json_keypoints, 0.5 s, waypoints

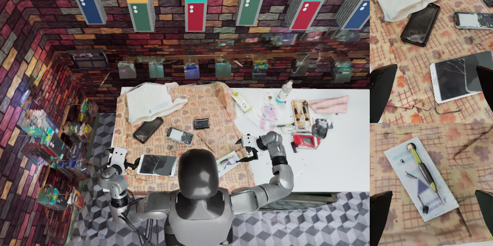R 256 -200 106, -3 70 -72, 100 1 -4, 82. L 218 287 173, 75 -28 -60, -35 -94 -1, 82. Camera -127 40 1065, 49 1 -87, -1 -100 -2
{"right": {"points": [260.0, -284.1, 192.1, 205.1, -200.7, 108.3, 306.8, -200.1, 104.1]}, "left": {"points": [128.2, 319.7, 245.0, 200.7, 238.9, 172.8, 236.3, 334.2, 173.6]}}

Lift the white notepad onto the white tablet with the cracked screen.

{"right": {"points": [263.3, -202.4, 153.4, 186.1, -174.1, 52.3, 273.6, -122.0, 51.4]}, "left": {"points": [128.2, 319.7, 245.1, 200.7, 238.9, 172.9, 236.3, 334.2, 173.7]}}
